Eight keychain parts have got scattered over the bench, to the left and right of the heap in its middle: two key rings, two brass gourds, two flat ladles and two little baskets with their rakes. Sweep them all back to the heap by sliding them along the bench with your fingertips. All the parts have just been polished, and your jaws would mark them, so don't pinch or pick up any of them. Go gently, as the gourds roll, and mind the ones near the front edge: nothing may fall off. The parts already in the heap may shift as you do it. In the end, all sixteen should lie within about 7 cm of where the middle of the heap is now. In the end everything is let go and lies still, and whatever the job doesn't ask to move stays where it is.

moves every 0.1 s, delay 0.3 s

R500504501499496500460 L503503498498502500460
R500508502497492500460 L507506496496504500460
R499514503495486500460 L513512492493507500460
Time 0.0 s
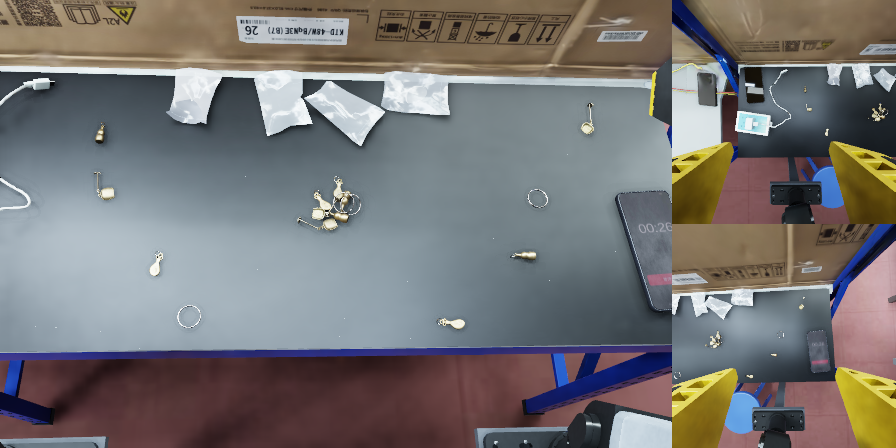C566 R588600323498588547600502500093 L410598318498587549600501502093

R498519505492481500464 L518518488489511500464
R499525505491477500473 L524526482486513501474
R498529504490474499490 L527531478484514501491
R497531502490474499500 L530534474484514502500
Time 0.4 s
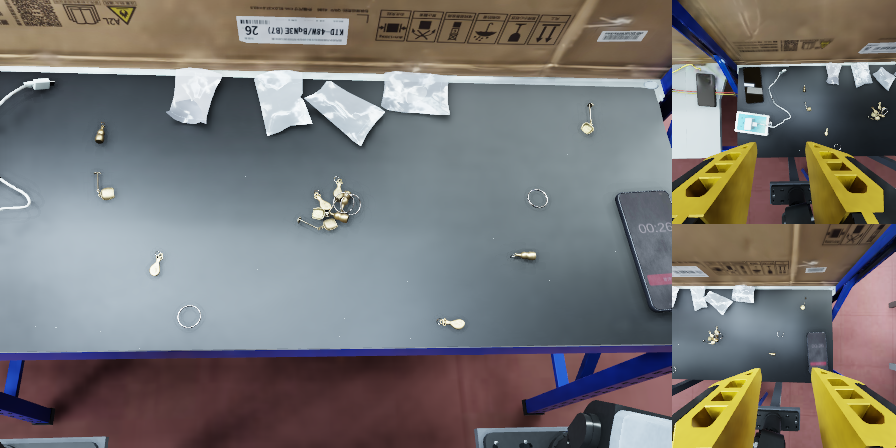C566 R588602324496589545600501508036 L412599318499588548600501500036

R496533502490474499500 L530532472486513503500
R496527500492480500500 L522523476490510503500
R497528501492480500500 L521520475492508503500
R497530503493479499500 L521520475492508503500
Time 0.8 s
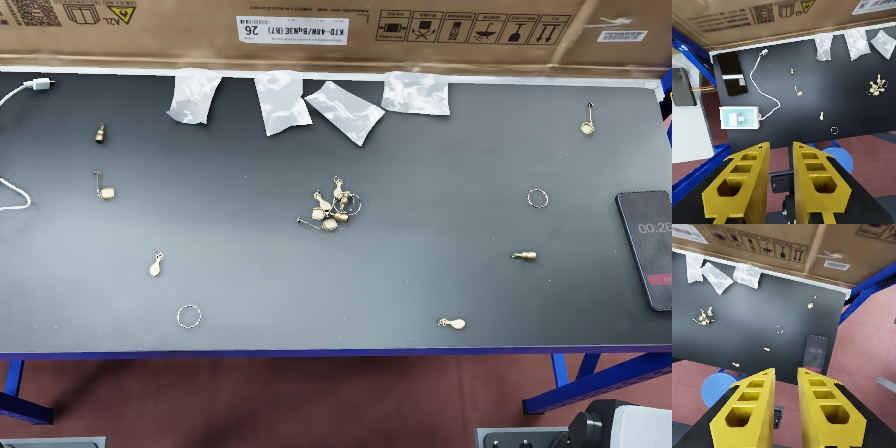C566 R589609327490592537596499526018 L419607315504593537599500488019

R498527504494482500500 L520519477493507502500
R498531506494481499500 L520520479493506503500
R498532508495480498500 L521522479493506503500
R498528508496482498500 L519519482494506503500
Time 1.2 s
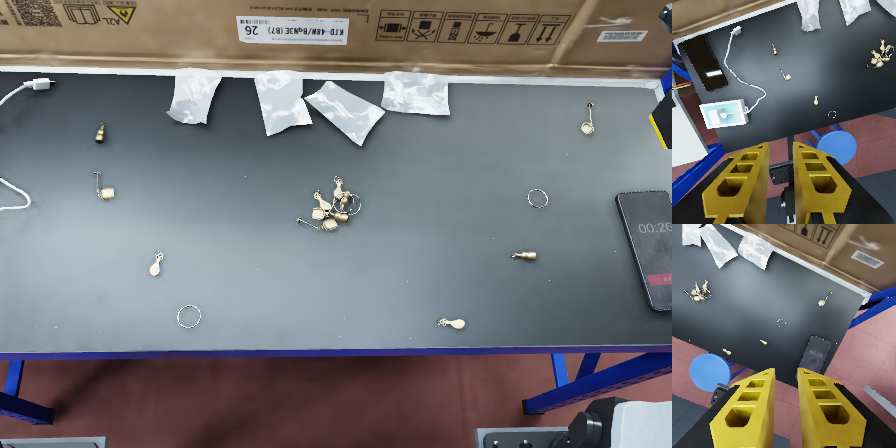C566 R589618327486596525588501547018 L429617309506597524596500473019

R500530508496481497500 L519520483494506503500
R499532508496479496500 L521522483494506503500
R499529506496482496500 L518520484495505503500
R499532506495481495500 L519523484494505504500
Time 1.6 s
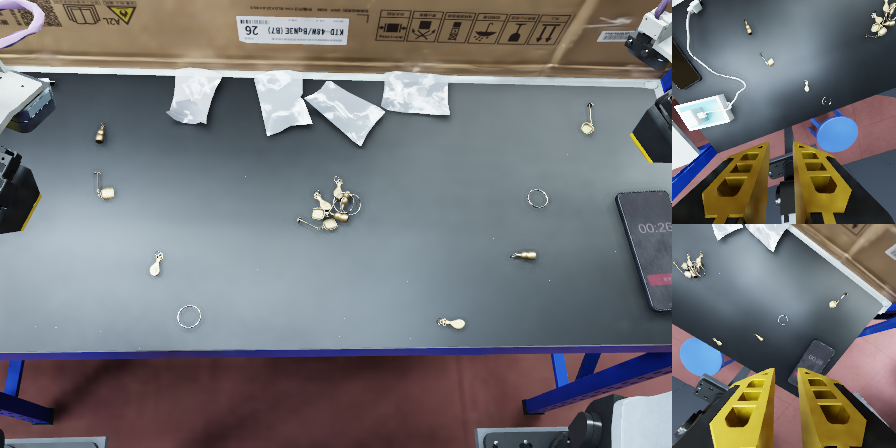C566 R589627329484597517580502560018 L436625303506599514593500464019

R500534506495479494500 L520525485494506504500
R499529504496481495500 L517523486494505504500
R499532504495480495500 L518527485493505505500
R500534505495480494500 L519529485492506506500
